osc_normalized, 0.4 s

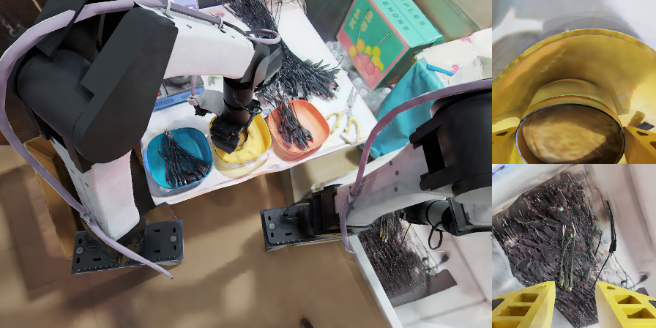R 15 -466 -15, 34 -32 -88, -26 -93 24, 28. L 226 -49 30, -2 2 -100, 83 -56 -2, 66. Camera -79 9 567, 38 -13 -92, -14 -99 8

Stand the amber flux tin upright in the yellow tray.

[0.000, 0.000, 0.000, 0.000, 0.000, 0.000, 0.41, 0.004, 0.001, 0.002, -0.001, 0.004, 0.003, -0.76]
